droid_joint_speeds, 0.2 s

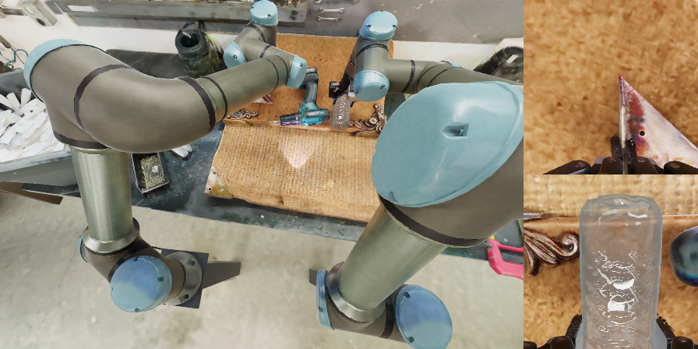R joints 86 -64 96 -131 -91 2, 659 -216 101, 14 -2 -99, 9 100 -1, 58. L joints 61 -52 77 -119 -85 -71, 719 92 85, 9 6 -99, -69 73 -2, 4. Camera 77 1 748, 38 9 -92, 10 -99 -6

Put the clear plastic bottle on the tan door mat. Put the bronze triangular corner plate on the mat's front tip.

[0.00, -0.01, -0.01, 0.01, 0.00, 0.01, 0.79, 0.00, 0.00, 0.00, 0.00, 0.00, 0.00, 1.00]
